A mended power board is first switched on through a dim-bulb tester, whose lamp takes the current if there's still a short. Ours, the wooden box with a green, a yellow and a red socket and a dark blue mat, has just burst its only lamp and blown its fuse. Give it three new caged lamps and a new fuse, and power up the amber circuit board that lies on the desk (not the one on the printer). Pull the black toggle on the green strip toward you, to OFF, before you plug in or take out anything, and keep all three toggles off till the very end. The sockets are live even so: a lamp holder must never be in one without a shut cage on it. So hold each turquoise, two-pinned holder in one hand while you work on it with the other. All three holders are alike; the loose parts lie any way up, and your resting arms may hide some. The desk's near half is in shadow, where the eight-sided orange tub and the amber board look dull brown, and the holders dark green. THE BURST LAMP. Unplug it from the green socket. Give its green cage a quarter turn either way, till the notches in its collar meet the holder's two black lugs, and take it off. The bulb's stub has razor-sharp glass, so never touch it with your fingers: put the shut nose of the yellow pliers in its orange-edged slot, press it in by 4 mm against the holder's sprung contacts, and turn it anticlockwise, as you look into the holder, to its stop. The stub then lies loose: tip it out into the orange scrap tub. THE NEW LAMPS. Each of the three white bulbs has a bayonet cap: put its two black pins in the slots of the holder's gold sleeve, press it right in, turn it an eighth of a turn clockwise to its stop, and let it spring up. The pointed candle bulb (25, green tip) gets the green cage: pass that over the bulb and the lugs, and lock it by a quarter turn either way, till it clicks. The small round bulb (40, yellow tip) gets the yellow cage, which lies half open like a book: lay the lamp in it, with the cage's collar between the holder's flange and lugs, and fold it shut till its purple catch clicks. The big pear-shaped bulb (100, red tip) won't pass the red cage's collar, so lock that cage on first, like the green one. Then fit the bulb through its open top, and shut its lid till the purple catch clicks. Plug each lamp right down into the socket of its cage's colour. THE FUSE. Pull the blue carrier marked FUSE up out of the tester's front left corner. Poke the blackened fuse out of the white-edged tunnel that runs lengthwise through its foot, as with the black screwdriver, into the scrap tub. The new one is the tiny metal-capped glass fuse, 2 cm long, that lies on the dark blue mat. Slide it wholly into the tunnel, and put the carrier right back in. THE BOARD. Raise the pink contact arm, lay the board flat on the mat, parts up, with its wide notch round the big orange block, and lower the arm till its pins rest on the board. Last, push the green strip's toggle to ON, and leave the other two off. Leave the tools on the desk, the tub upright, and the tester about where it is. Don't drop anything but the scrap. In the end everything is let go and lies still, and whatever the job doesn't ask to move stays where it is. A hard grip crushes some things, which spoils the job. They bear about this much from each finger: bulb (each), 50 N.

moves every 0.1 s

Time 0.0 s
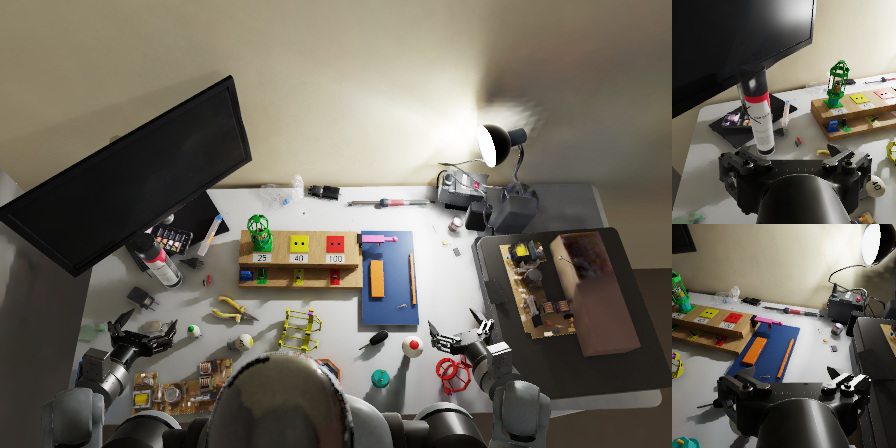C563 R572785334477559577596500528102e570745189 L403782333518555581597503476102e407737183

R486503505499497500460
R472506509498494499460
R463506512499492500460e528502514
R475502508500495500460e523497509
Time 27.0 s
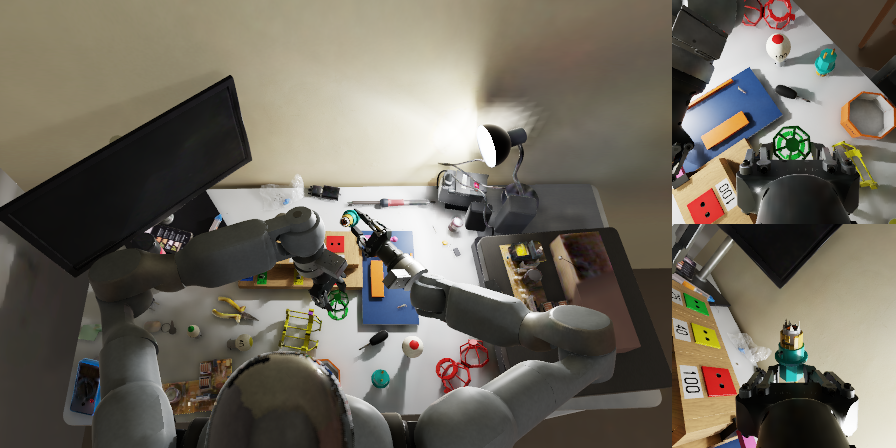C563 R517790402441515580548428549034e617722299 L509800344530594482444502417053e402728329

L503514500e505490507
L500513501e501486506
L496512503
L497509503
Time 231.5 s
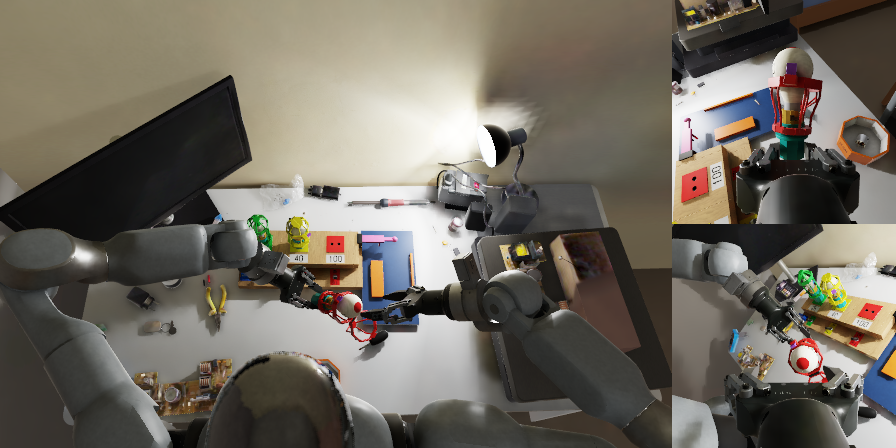C563 R524756329424563513558557559092e631684247 L501793341565574484466509406034e380692322

R516497503506484482500e489435535 L531511495495493483490
R514499503506482480500e485432541 L530512495494493483490
R510500503506481479500e481435544 L530512495494493483490
R506502503506481480500e477440544 L530512496494492483490e504541497
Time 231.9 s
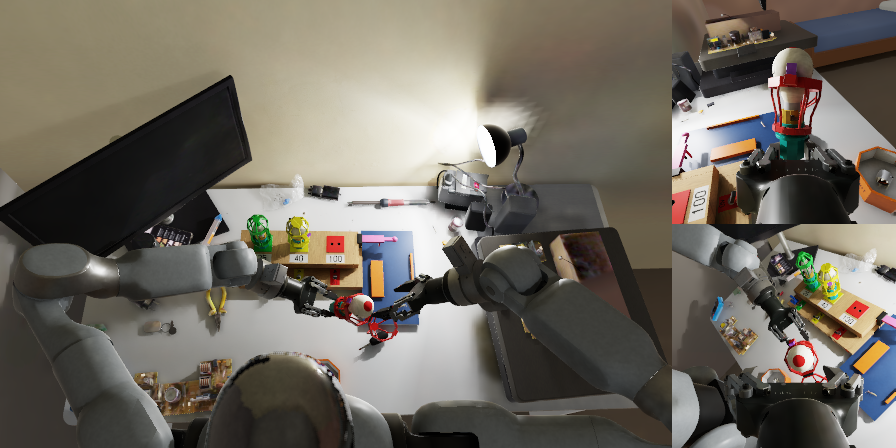C563 R530755330438579506557539573092e627665257 L512799339582556485477509403034e380706321

R504503503506483483500 L531511495494493483490e506544496
R505504503505486485500 L531512496494493482490
R504504504505488486500e467452528 L531512497494493482490
R503506505505488485500e459448528 L530512497494492483490
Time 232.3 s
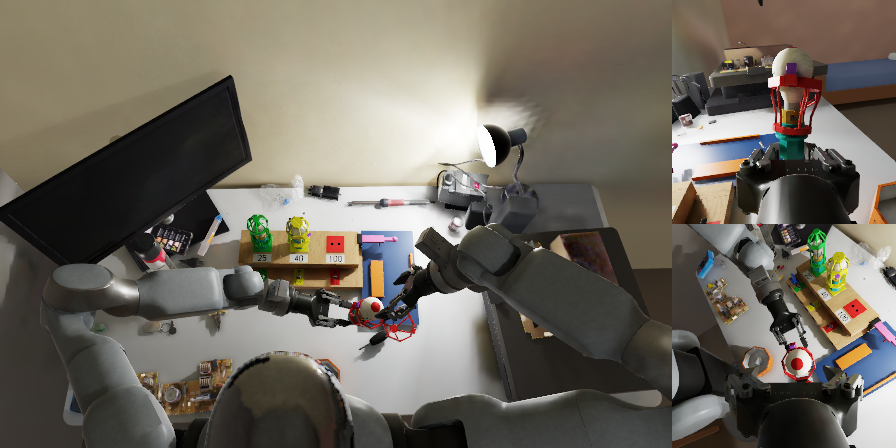C563 R531757332456590502547522585092e617647270 L524804335594533489487505401034e383723319

R505508504504488484500 L530511499494492484490
R502505502502493491500 L520506500496495490490
R501504503503493491500e466470513 L508502503498498496490e505513497
R503506504505490488500e454462517 L503496507e500504497
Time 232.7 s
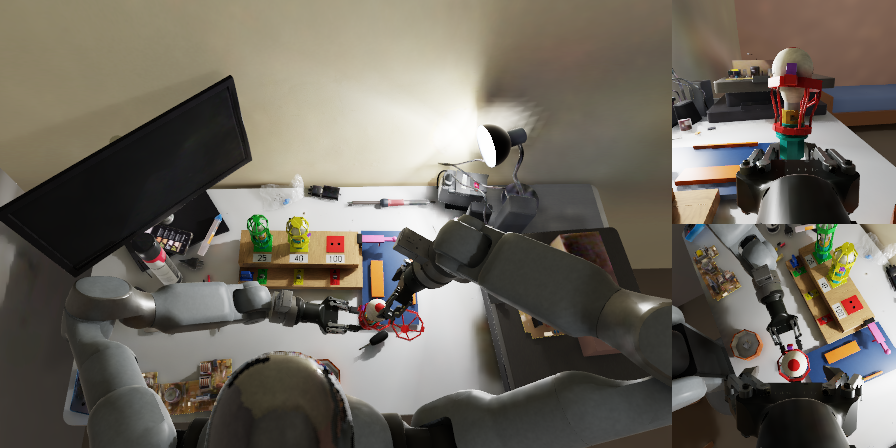C563 R532759333468595501541513591092e606636277 L529807334597522492492501400034e388733318

R505510504505488485500 L502496504
R502513502504488486500 L502497502
R499515501502493492500e460482520 L503497502
R498514499500497497500e465484514 L503497501
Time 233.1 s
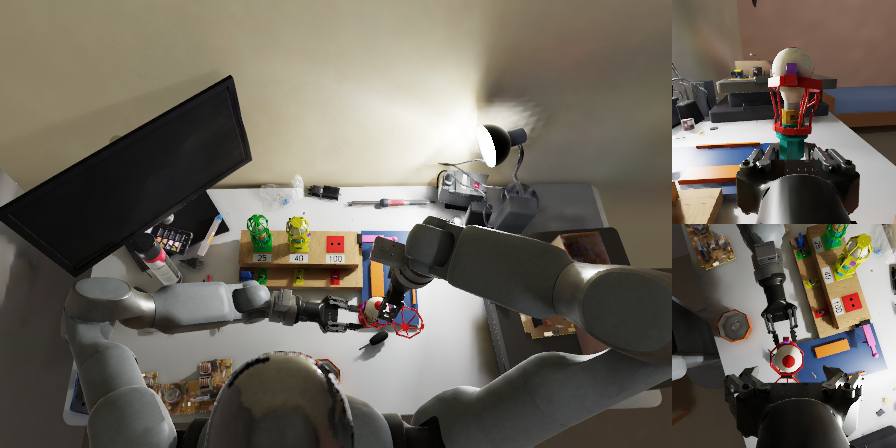C563 R532764335484599504528501596092e588625286 L530807335597521493493501400034e387733317

R502513499 L502497500
R501510499 L501498500
R500508499e483494506
R499507499e480492505
